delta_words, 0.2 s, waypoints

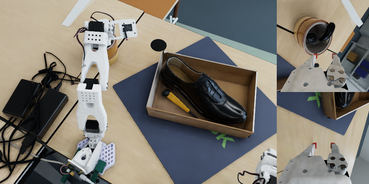R 306 601 167, 33 81 48, 39 -58 71, 29. L -89 571 525, 2 82 57, -15 -56 81, 34. Camera 695, 1 87 50, 100 -1 0

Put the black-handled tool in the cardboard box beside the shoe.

R right 0 open 1 L left 34 down 3 away 15 tipaway 1 ccw 5 tipleft 1 open 1
